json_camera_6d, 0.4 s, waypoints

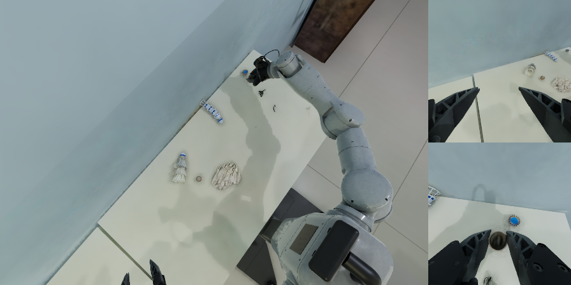R 188 -339 1116, -52 -8 85, 52 -82 24, 32. L -247 425 712, -38 -53 76, 88 -46 12, 79. Camera 1045, 0 -26 -96
{"right": {"position": [0.188, -0.339, 1.116], "rotation": [-0.675, -0.568, -0.471, 0.520, -0.819, 0.241], "gripper": 0.032}, "left": {"position": [-0.247, 0.425, 0.712], "rotation": [-0.283, -0.711, -0.644, 0.881, -0.458, 0.118], "gripper": 0.079}}

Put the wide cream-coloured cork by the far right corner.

{"right": {"position": [0.279, -0.370, 1.129], "rotation": [-0.584, -0.723, -0.368, 0.718, -0.672, 0.180], "gripper": 0.018}, "left": {"position": [-0.247, 0.425, 0.712], "rotation": [-0.283, -0.711, -0.644, 0.881, -0.458, 0.118], "gripper": 0.079}}
